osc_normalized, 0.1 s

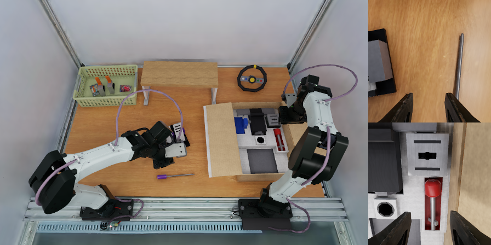R 319 -407 134, 16 1 -99, 2 -100 -1, 39. L 174 60 92, 11 -43 -90, -98 -19 -4, 32. Camera -167 3 961, 50 0 -86, 0 -100 0

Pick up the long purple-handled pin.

[0.000, 0.000, 0.000, 0.000, 0.000, 0.000, 0.16, -0.033, -0.019, -0.014, 0.007, 0.001, -0.030, 0.31]
